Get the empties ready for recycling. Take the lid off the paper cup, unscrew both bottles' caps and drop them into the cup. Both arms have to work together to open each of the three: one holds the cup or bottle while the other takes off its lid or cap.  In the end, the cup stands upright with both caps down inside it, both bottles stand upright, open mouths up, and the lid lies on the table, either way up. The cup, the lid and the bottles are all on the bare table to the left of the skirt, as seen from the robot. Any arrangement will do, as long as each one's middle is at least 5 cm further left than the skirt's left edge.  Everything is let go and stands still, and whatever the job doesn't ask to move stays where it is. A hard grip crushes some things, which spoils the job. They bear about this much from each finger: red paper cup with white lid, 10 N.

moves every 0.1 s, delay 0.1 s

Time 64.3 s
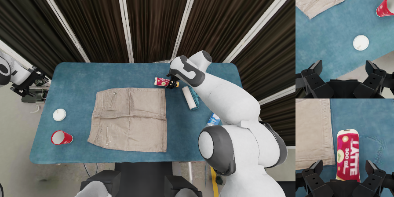C569 R536708359454588504514503599085e565595252 L366658323501600500451500413085e417558221

R494513509503501498500e502510505
R495512508503501498500
R499512507503501497500
R500512506502501496500
R500512506502500496500
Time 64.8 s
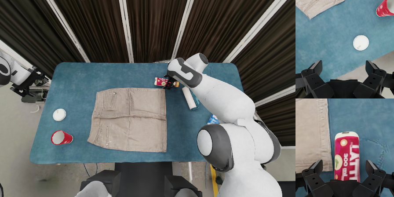C569 R533712360452588505515502599085e565598254 L366658323501600500451500413085e417558221

R500511506502500496500
R500510506502500496500
R501508505502500495500
R501507505502500495500
R502505505503501495500
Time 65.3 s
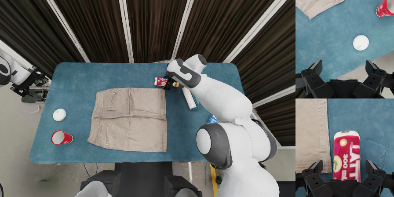C569 R532714360452587504514503599085e565600254 L366658323501600500451500413085e417558221

R502504505503501495500
R502504504502501496460
R501504503502500496460
R501504503502500496460
R501504503502500496460
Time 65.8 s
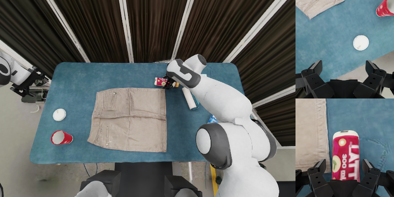C569 R532714361452587505515502599063e565600255 L366658323501600500451500413085e417558221

R502504503502500496460
R502504503502500496460
R502505502501501496460
R502505502501501496460
R502505502501501496460
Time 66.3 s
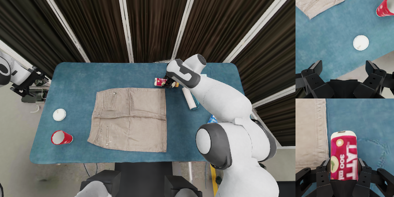C569 R532714361452588505514502599051e565600255 L366658323501600500451500413085e417558221

R502505502501501496490
R502505502501501496490
R502505502501501496490
R502505501501501497490
R502505500500501497490
R502505499
